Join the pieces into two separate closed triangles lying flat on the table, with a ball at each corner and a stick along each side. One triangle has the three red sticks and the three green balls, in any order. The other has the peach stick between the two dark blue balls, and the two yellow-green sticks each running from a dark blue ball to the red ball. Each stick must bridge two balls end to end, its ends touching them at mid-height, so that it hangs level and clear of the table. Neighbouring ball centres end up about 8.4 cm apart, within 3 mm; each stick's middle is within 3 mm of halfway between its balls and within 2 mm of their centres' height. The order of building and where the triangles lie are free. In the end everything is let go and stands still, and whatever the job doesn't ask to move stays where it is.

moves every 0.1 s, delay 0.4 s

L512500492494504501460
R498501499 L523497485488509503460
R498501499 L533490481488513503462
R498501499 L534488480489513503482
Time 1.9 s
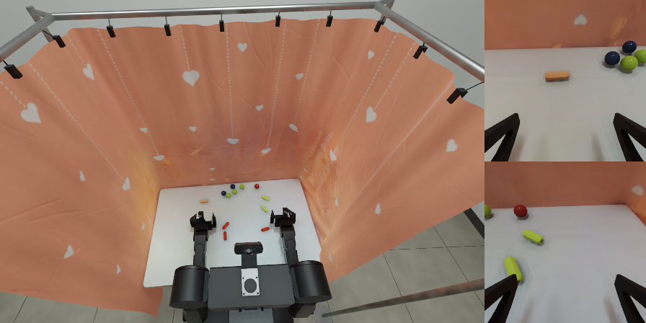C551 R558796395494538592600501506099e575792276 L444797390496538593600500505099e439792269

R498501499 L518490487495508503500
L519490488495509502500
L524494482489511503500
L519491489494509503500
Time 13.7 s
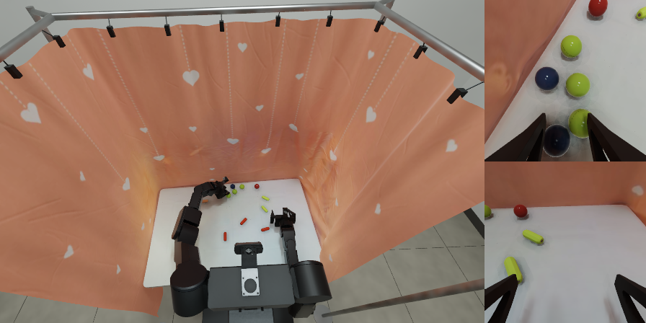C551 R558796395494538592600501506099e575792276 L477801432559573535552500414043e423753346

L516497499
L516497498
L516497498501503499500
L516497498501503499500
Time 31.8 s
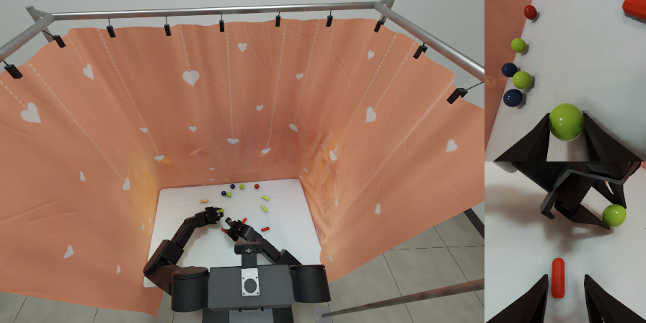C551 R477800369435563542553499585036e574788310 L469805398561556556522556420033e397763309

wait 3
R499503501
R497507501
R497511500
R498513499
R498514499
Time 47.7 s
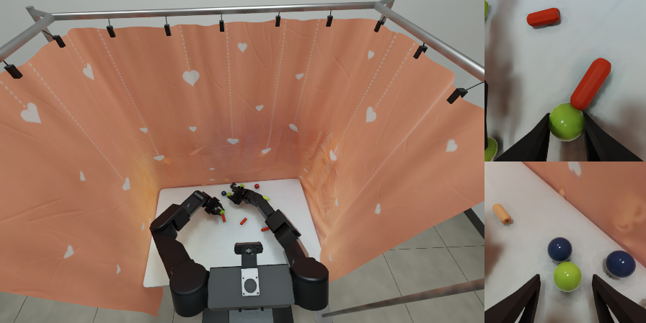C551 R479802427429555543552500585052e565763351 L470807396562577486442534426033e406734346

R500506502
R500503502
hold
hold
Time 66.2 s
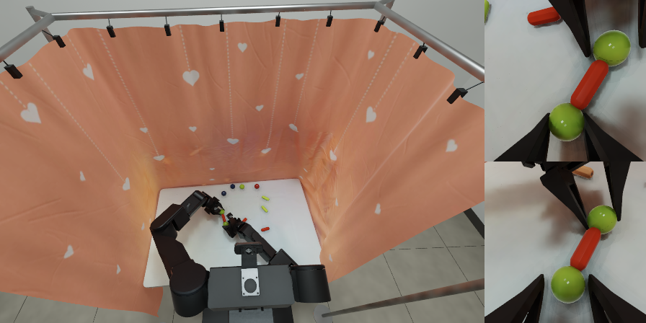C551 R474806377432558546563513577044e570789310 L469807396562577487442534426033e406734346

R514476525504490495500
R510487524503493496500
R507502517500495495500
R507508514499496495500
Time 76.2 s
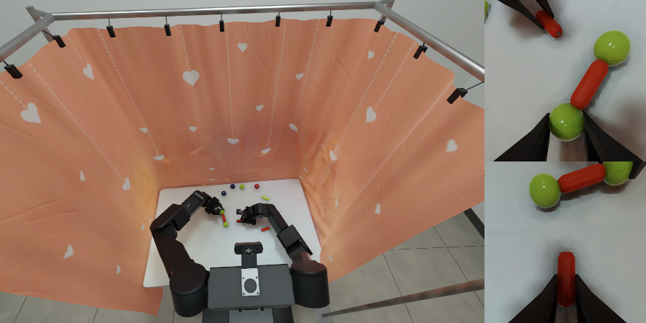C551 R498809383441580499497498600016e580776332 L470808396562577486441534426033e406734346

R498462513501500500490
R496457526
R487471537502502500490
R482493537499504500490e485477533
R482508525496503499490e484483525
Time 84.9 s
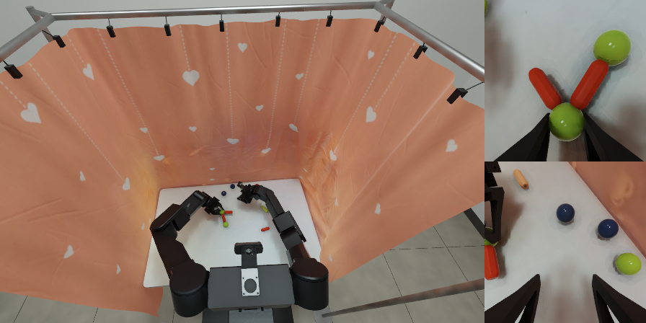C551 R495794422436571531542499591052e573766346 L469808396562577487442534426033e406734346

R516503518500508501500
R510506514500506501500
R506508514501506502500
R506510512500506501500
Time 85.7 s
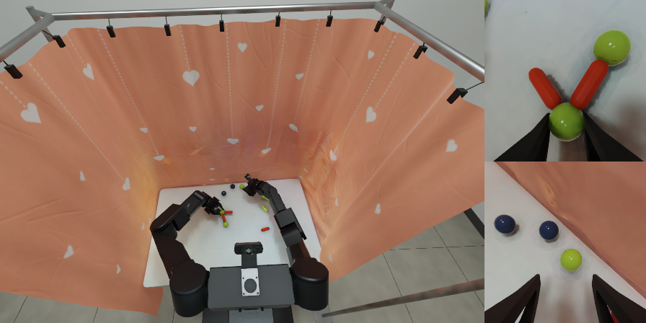C551 R505795438441565548562498578052e573764349 L469808396562577487442534426033e406734346

R499508505
R498508504
R499505503
R499503501
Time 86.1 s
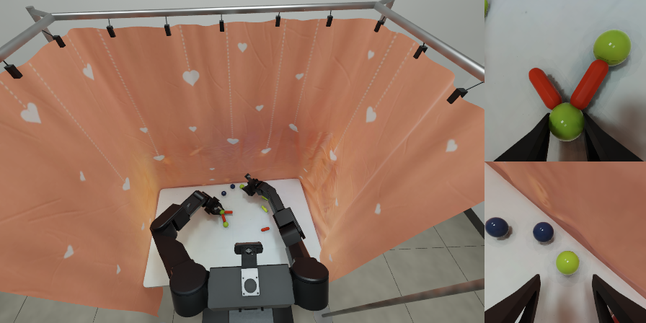C551 R504797440441564550564499577052e571763349 L469808396562577487442534426033e406734346

hold
hold
hold
hold
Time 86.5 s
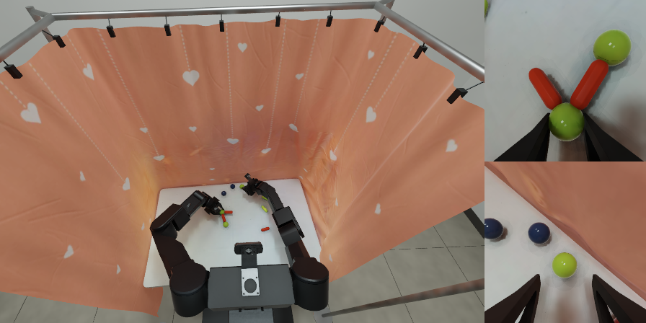C551 R504799441441563550565500576052e570762350 L469808396562577487442534426033e406734346

hold
hold
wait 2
R499502501
R498505502
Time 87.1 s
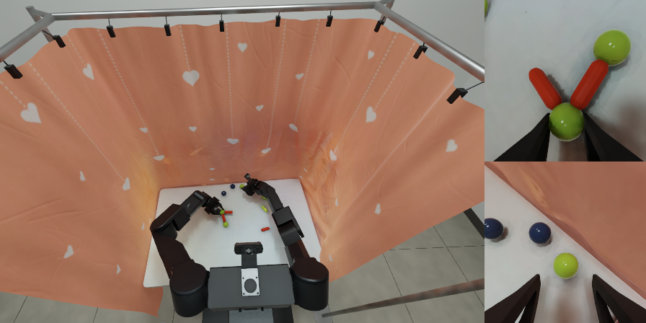C551 R503799441441564550565500576052e570762350 L469808396562577487442534426033e406734346

R496508503
R495509502
R495511501
R495511502
R496511502
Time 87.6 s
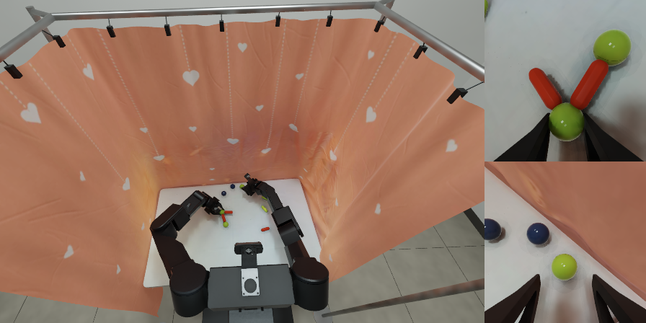C551 R503800442441563551565500576052e569762351 L469808396562577487442534426033e406734346

R496510502
R496510501
R496510501
R497508501
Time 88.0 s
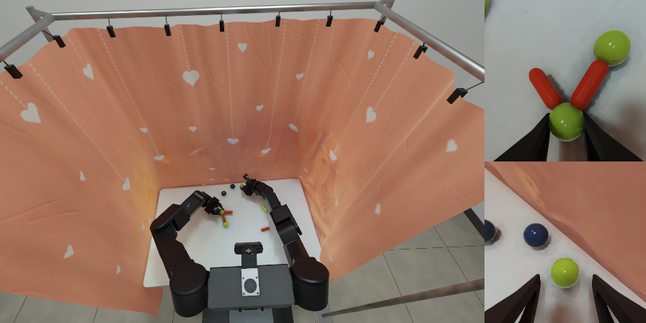C551 R501803443441563551565500576052e567760353 L469808396562577487442534426033e406734346

R498507501
R498505501
R499504500
R499503499
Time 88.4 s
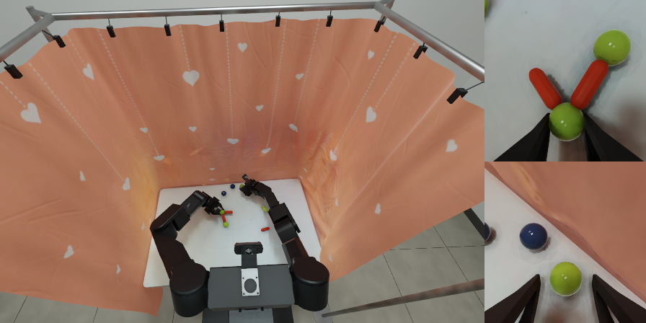C551 R499806444441563550565500576052e565758355 L469808396562577487442534426033e406734346

R500502499
R499502499
hold
hold
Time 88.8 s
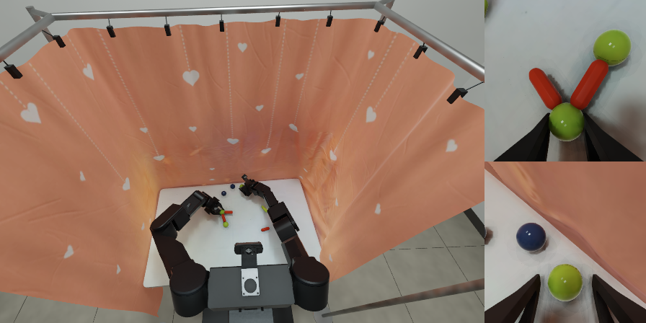C551 R499807445441564550565500576052e564757356 L469808396562577487442534426033e406734346

hold
R500500499500500499473
R500500500500500500473
R499499500501500500485
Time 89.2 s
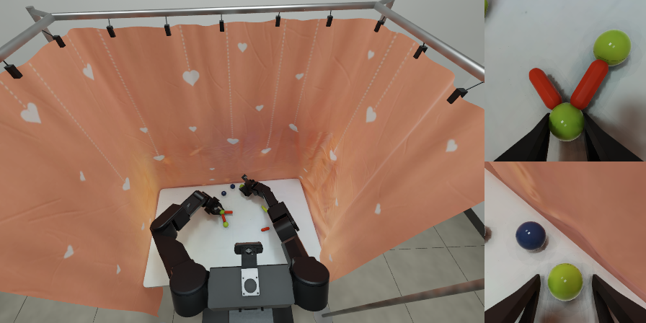C551 R499807445442564550565500576052e563756356 L469808396562577487442534426033e406734346

R500500500500500500493
R500500499500500500493
R500500499500500500493
R503488496500497501490
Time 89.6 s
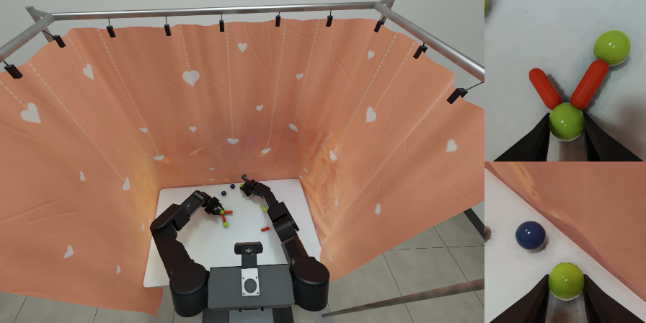C551 R499807445442564550565500576033e563756356 L469808396562577487442534426033e406734346

R507476493501494501490
R510470492503489502490
R516477490502485501490
R514486487501484501490
R510485487501484501490
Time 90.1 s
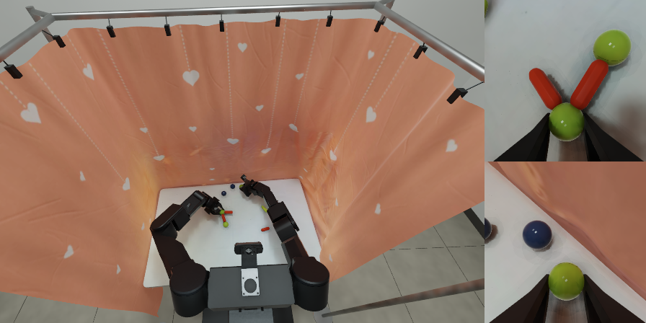C551 R497805443441565547562499579033e564756356 L469808396562577487442534426033e406734346

R505491483500484500490
R505498481500484500490
R505504479500483499490
R507505481500483498490
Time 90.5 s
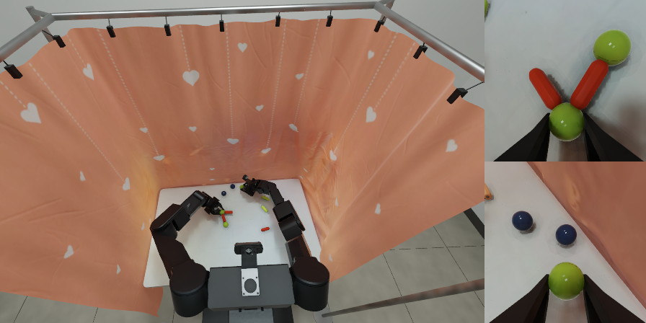C551 R499797436429562532541499591033e571754356 L469808396562577487442534426033e406734346

R506503482500484499490
R506503482500484498490
R505504480500483498490
R504504480500484498490
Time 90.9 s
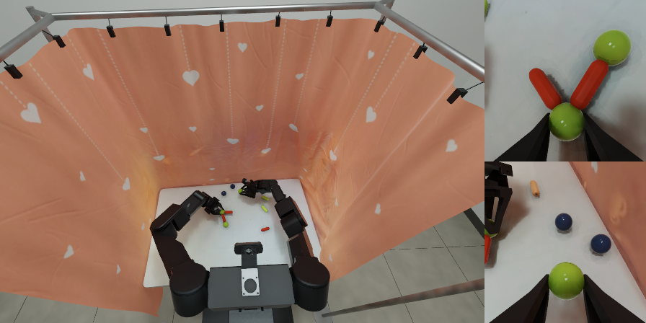C551 R496794426421559512514498599033e572749360 L469808396562577487442534426033e406734346

R501503480500483499490
R500503478500482499490e488475512
R498505478501482497490
R497506478502481498490
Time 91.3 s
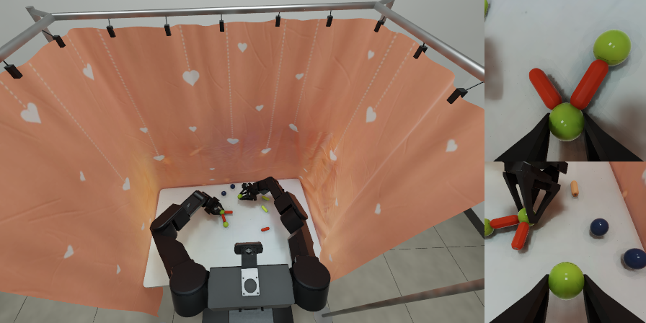C551 R496795416419559492488497599033e571741364 L469808396562577487442534426033e406734346

R496510477501480499490
R495512478501480499490
R495515483501486498490
R500517490501493497490
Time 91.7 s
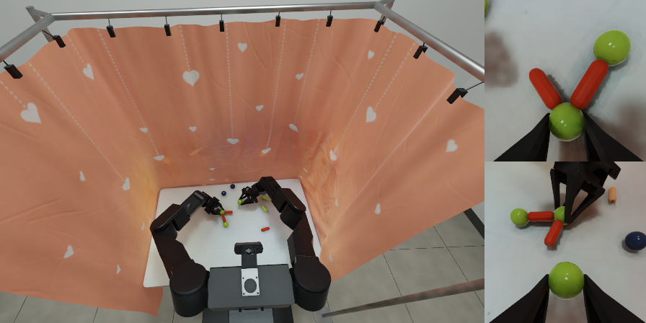C551 R496796407423558472463497593033e566733368 L469808396562577487442534426033e406734346

R505516494500497499490
R505513496
R502513495
R499512494
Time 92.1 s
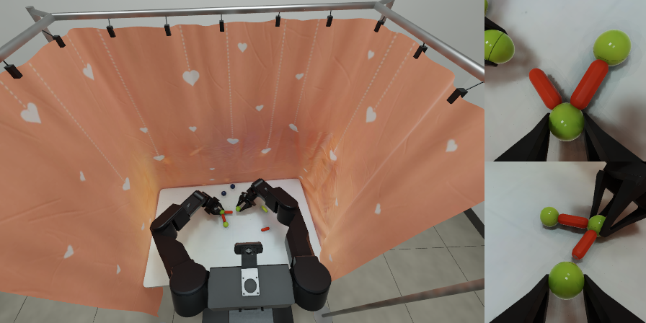C551 R493800398432558454441495581033e557730370 L469808396562577487442534426033e406734346

R497511494
R496510495
R498507496
R500505498
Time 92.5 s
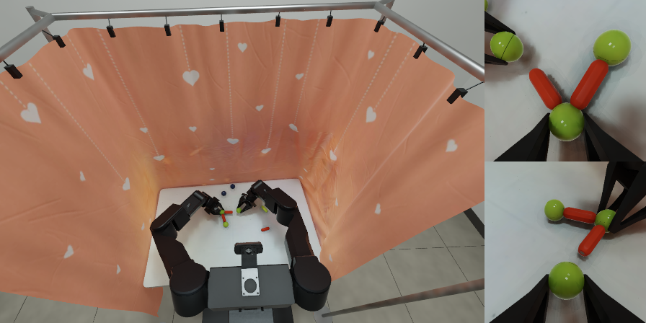C551 R494803397434559453439495579033e556730369 L469808396562577487442534426033e406734346

R500503499
R498503500
R496503500
R494503500
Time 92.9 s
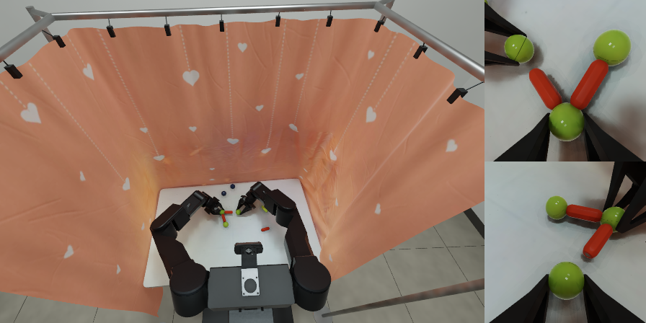C551 R494805395435559453439495579033e555732369 L469808396562577487442534426033e406734346

R497502499
R500503500
R502503500
R502503500
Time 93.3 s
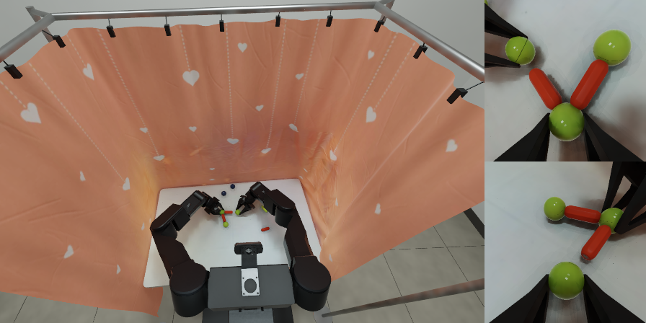C551 R492805396434559453439495579033e554732369 L469808396562577487442534426033e406734346

R502503500
R502503500
R502503500
R502502500
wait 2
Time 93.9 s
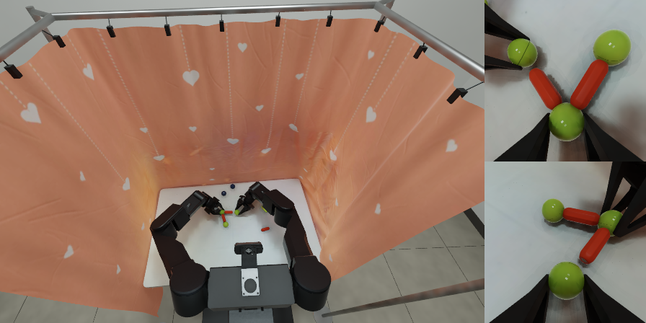C551 R492805395434559453439495579033e553732369 L469808396562577487442534426033e406734346

hold
R499500502
R499500503
R499501502
R497500500
R496500500
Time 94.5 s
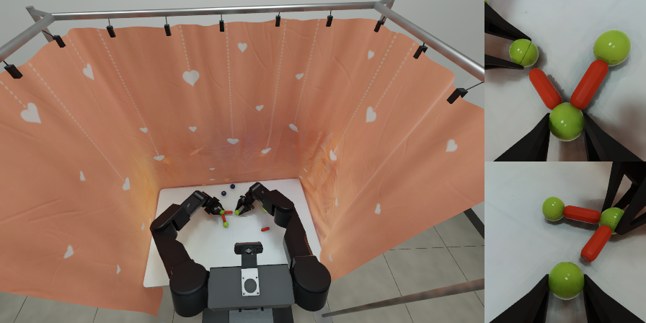C551 R492806395434558453440496580033e553732369 L469808396562577487442534426033e406734346

R496500500
R497500500
hold
hold
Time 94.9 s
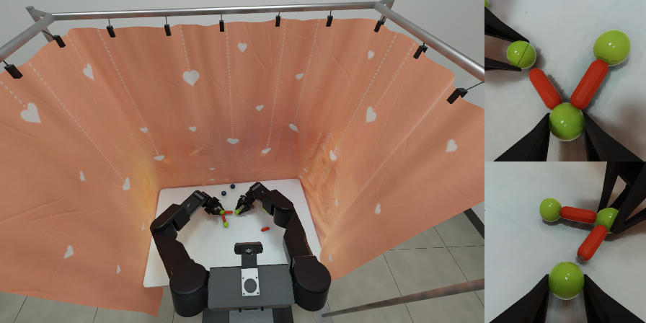C551 R492806396432557454441495581033e552732369 L469808396562577487442534426033e406734346

hold
R500502500
hold
hold
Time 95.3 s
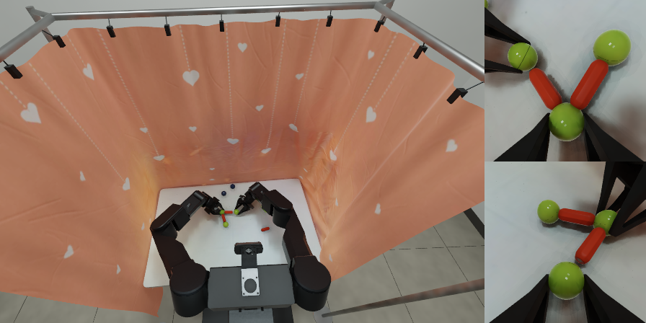C551 R491806396432557454441495581033e551732368 L469808396562577487442534426033e406734346

R499500500
R499500500
R498500500
R497500500
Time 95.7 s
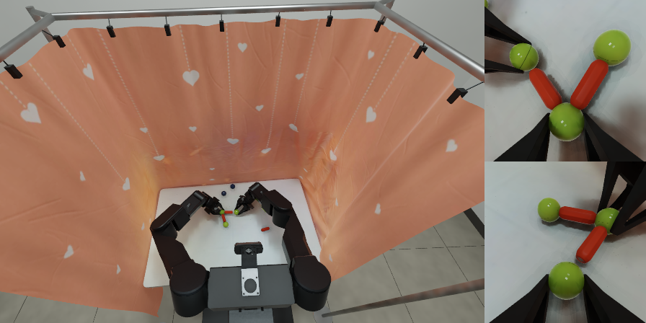C551 R491806396433558454441496580033e551732368 L469808396562577487442534426033e406734346

R498500500
hold
hold
hold
hold
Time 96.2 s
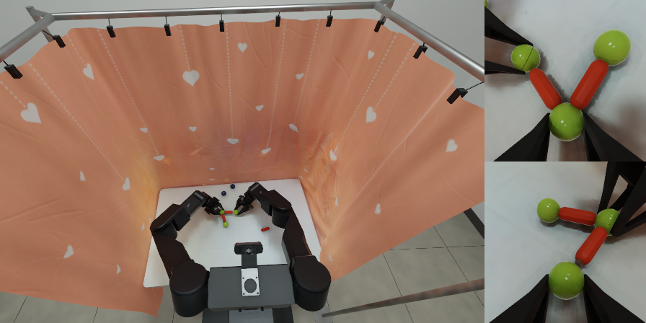C551 R490806396433558453440496580033e550732368 L469808396562577487442534426033e406734346

R499500501
R498500501
R496500500
R496500500
R495499499
R495499499
R495498499
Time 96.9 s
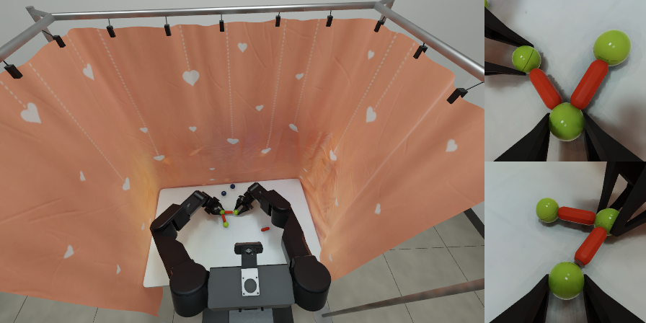C551 R490807396434558454440496580033e549732368 L469808396562577487442534426033e406734346

R495498499
R495498499
R496498498
R495498498
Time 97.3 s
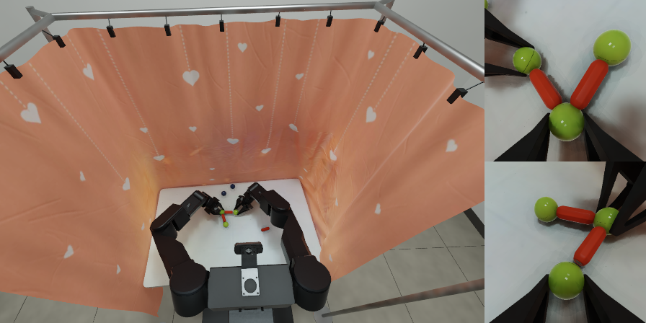C551 R490807396434559454441496580033e548732368 L469808396562577487442534426033e406734346

R496498498
R496498499
R497499499
R497499499
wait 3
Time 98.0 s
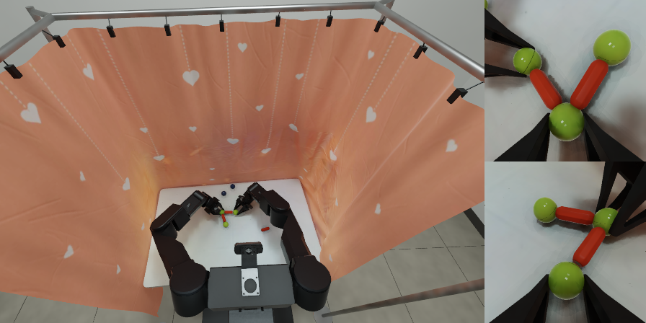C551 R489807396434559454440496580033e547732368 L469808396562577487442534426033e406734346

R502500500
R502500500
R503500501500499500490 L500501501
R503500502500498500490 L500502501
R501501503501497499490 L500503500
R501501504501498498490 L499504500
R501500505 L500504500499500501514
R502499506 L500503499499500500514
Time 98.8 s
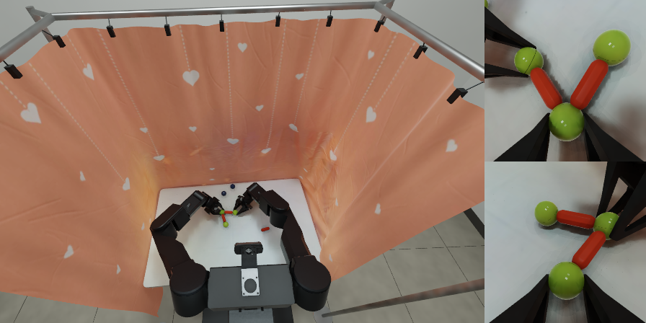C551 R489807396433557452439496579033e546732368 L469808396562577487442534426033e406734346

R503499505 L501503499500500501510
R506499506 L499503499
R505498505 L500502499
R503499503 L500502498
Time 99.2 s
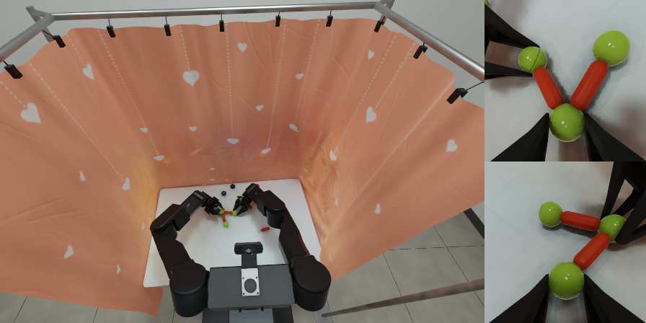C551 R488807395435557450437496577033e542732367 L469808397563577487442535426040e406734346

R503501502 L498487498499500500493
R502501501 L495472498499499500493
R502501501 L496471502
L504472497503497499500
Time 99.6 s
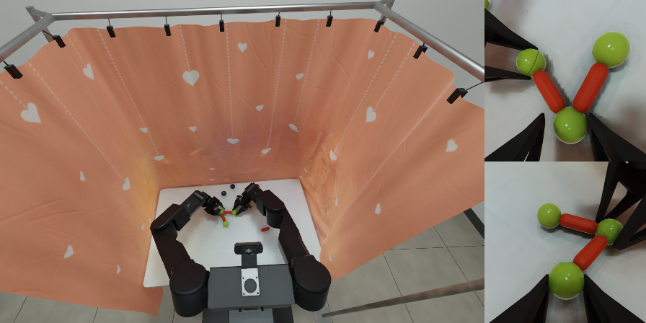C551 R488806396435558450437495577033e541731368 L469808397562577487442535426045e406734346

L511477486500493499500
L521479474499495497500
L522489470498495498500
R500499500 L522492471499494498500
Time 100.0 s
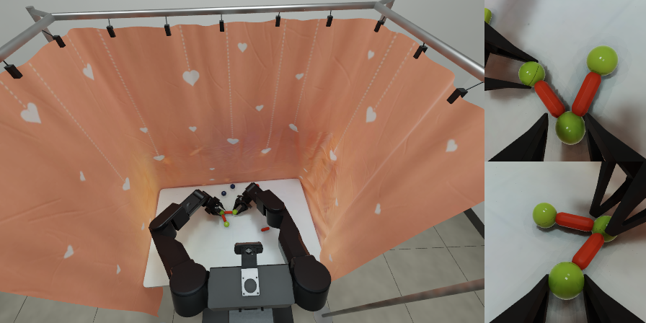C551 R488807396435558451437496578033e541731368 L470803394561577485442531424038e405734346

L525492473499493497500
L519492482500496497500
R500498500 L526492485500496496500e504513494
R500497500 L528491486499492498500e504509496
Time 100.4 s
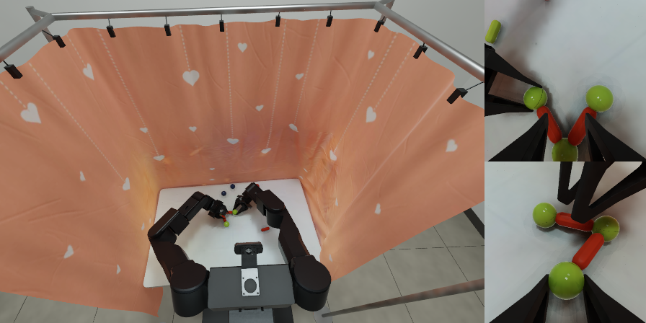C551 R488807396435558451437496578033e541731368 L478799386562578489451528418038e402741340

R500496500 L527497481498493501500
R499498499 L521501481497497499500
R497499498 L527498488498496498500
R497499498 L531495494498491499500
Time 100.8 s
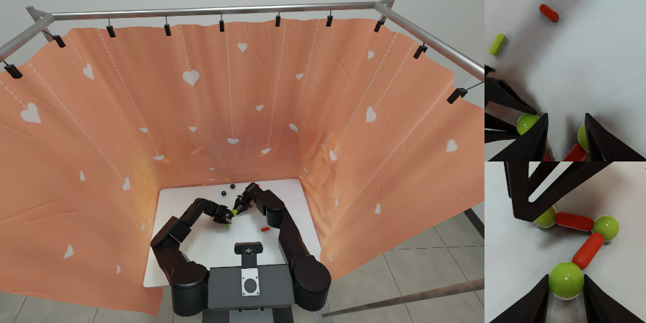C551 R488807396436559451437496578033e541731368 L486798379566575493460527413038e403750334

R497499498 L540497488496491499500
R497499499 L528498486496496498500
R498499499 L526497490497495498500
L529497495496488500500
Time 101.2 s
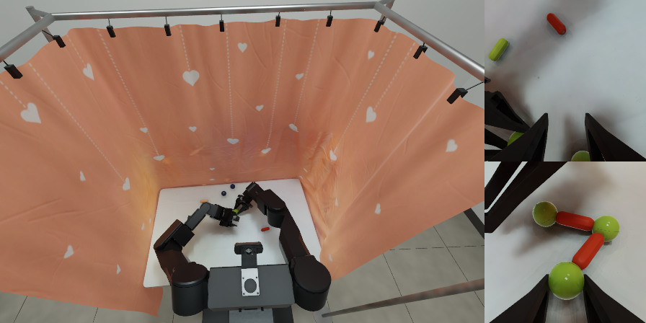C551 R489807397436560451437496577033e543731368 L495797376565576499472523407038e406756332

Re496497501 L534496489496491498500
Re496497501 L539495484495492497500
R507504501502497496490 L536496490494487499500
L527495490496492498500
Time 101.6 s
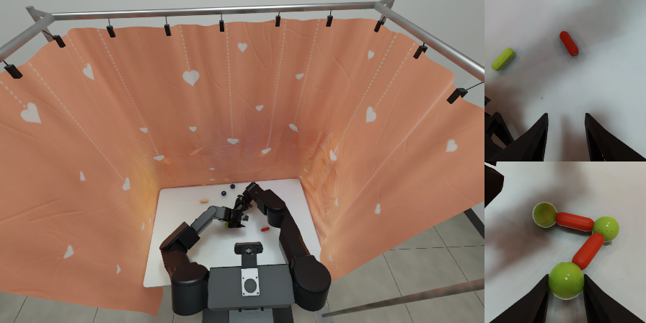C551 R489806396436559451437496577033e543731368 L506798375565576505486518403038e413761332

L528494489496492496500
R502501502 L523498496496487498500
R501501502 L524499493496491498500
L520500494496492497500
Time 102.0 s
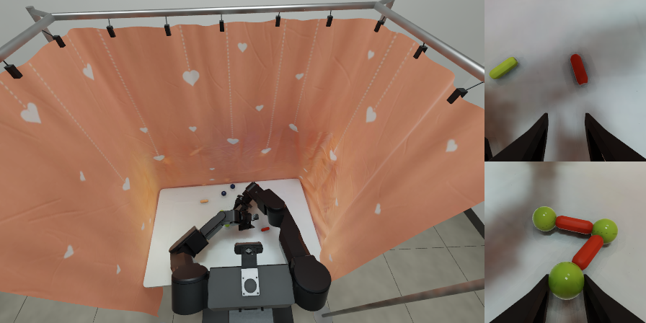C551 R488806396435558450436496577033e542730368 L520798372564576510503511401038e422768330

R497499499 L510503502498491499500
R497498499 L507506500497492499500
R498499499 L507505500497493499500
R498500499 L505502502499495499500
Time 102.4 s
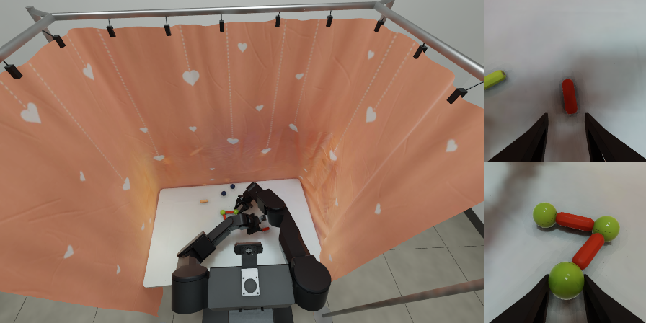C551 R490807397436559451437496577033e542730368 L529799370564576514518504402038e430775327

R498500498 L502503503
R500501499 L500505504
L500508504
L501509503
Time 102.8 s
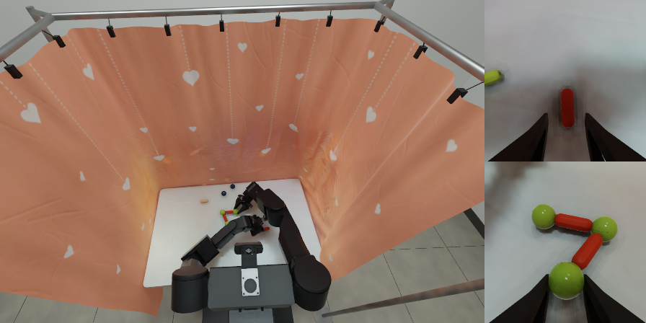C551 R489806397436559451437496577033e541730368 L533801370563575518527500404038e434778324

L500508502
L499505501
L499503501
L499502501
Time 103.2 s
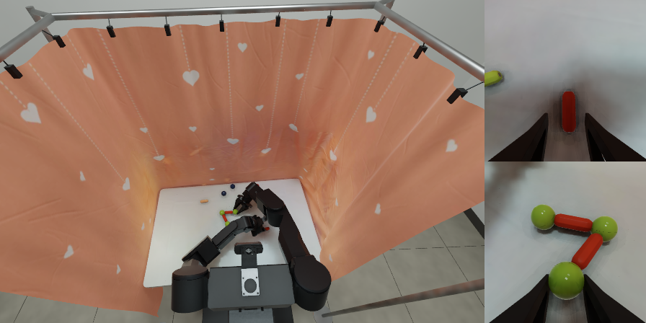C551 R489806397436559451436496577033e541730368 L534802370563575520529501404038e435779324

L499502501
L499502501
hold
hold
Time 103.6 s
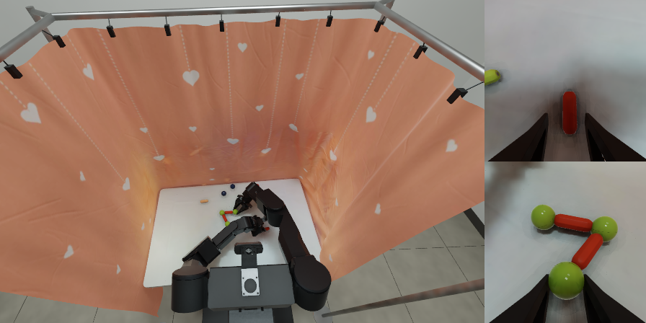C551 R489806396436559450436496577033e541730368 L534804371563575520529500404038e436779323

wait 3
R501500500 L501503500
R501500501 L503506500
R501500502 L503509499
R502501503 L504511498
R504502504 L503512497
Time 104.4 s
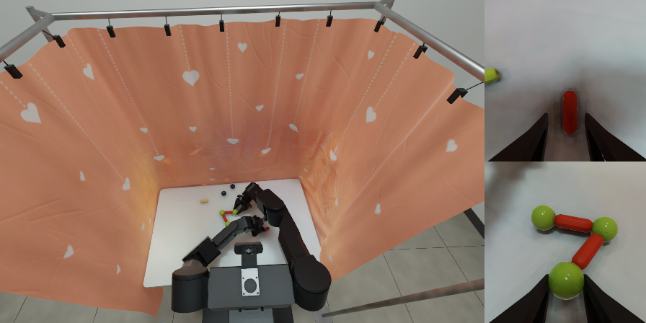C551 R489806396436559450436496577033e541730368 L534804371563575520529501404038e436779323

R502501503 L503512497
R501501503 L503510498
R500502503 L503509498
R500502503 L502507498
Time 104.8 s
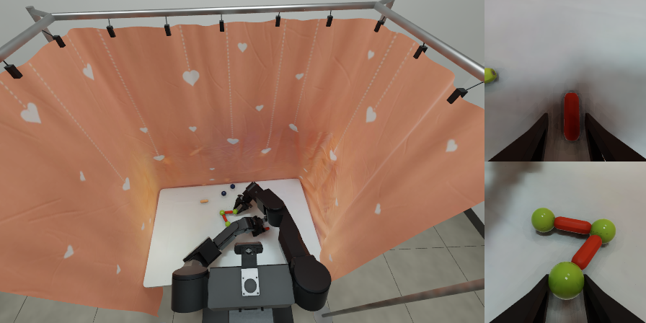C551 R489806397435557450437495577033e541730368 L535807371563575520530501405038e437779323

R501501503 L501505498
R502501503 L501503498
R502502503 L501502499
R501502502 L501502499
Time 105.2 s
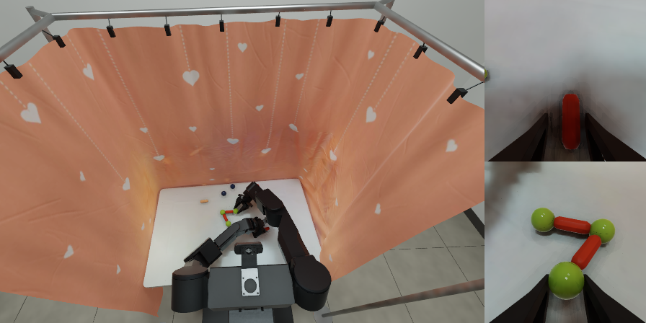C551 R489805398435557450437495577033e539730368 L536811371563575520530501405038e437780323

R500501502 L500502499
L501502499
L501502499
L500502499499500501472
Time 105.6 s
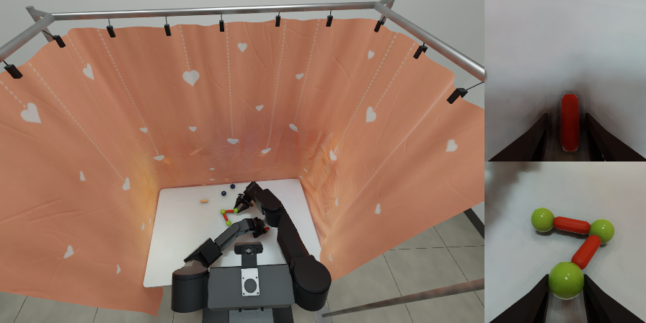C551 R490805398435557450437495577033e538730367 L536811371563575520530500404038e438780323

L500502499499500501472
L499502501500499501484
L497501501500499500494
L497501501500499500493
